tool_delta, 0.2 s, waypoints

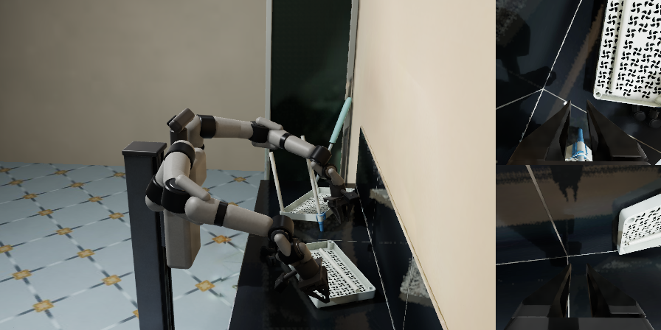R 214 801 1142, 52 85 1, 16 -11 98, 25. L 348 800 1612, 20 95 -25, -93 10 -37, 25. Base. Camera 925, 0 34 94, 100 0 0

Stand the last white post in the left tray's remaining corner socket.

R500500500498500500499 L517542532504483501499 B500500500
